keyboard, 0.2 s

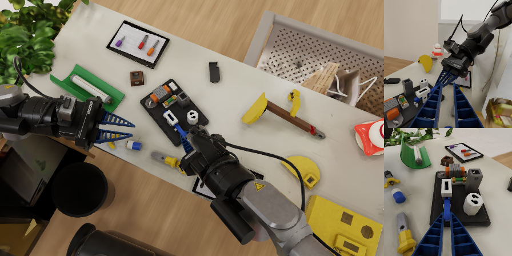R -17 720 194, -53 52 67, 78 -1 63, 10. L -144 627 183, 99 -3 -15, -15 -8 -98, 18. Camera 758, 0 96 29, 100 0 0

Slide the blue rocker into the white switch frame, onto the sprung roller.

R> a6 w8 x10
